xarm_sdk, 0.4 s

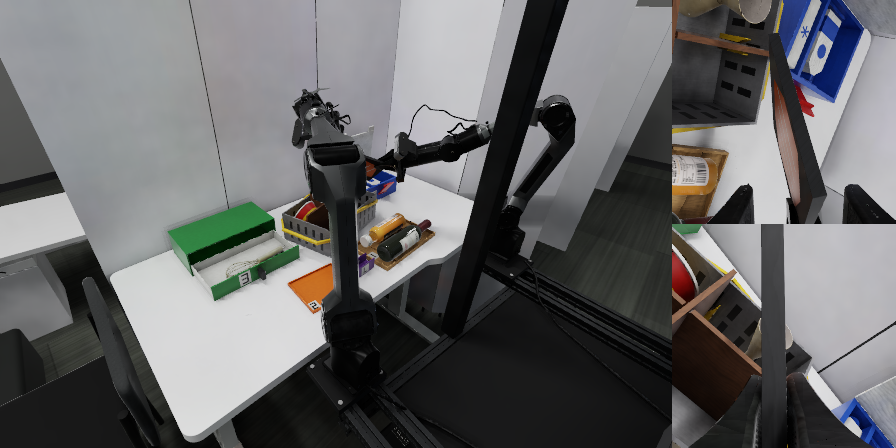R 356 -146 243, 83 40 -38, 55 -60 58, 8. L 393 -9 319, 32 -67 -67, 39 -56 73, 34. Camera -306 599 662, 64 -55 -54, -65 -76 0
right.set_servo_cartesian([355.9, -146.4, 243.2, 123.0, -46.1, 90.7])
right.set_gripper_position(67)
left.set_servo_cartesian([393.2, -9.3, 318.6, 132.6, 4.8, 29.8])
left.set_gripper_position(292)

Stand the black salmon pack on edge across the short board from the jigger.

right.set_servo_cartesian([366.9, -137.1, 238.7, 110.7, -43.8, 99.6])
right.set_gripper_position(0)
left.set_servo_cartesian([392.3, -12.0, 318.5, 132.5, 5.5, 29.2])
left.set_gripper_position(300)
